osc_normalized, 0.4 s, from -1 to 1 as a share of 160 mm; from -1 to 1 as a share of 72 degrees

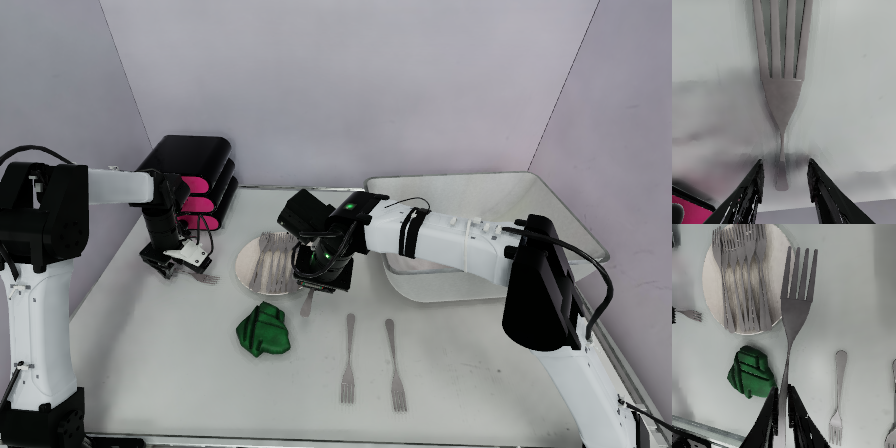R 290 49 117, 30 25 -92, -4 -96 -27, 8. L 410 401 15, 2 12 -99, -97 25 1, 41. Camera -166 4 677, 75 1 -66, 3 -100 2

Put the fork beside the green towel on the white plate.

[0.551, 0.228, -0.188, 0.216, 0.000, -0.059, 1.00, -0.002, 0.000, -0.027, 0.000, -0.001, -0.001, 0.09]
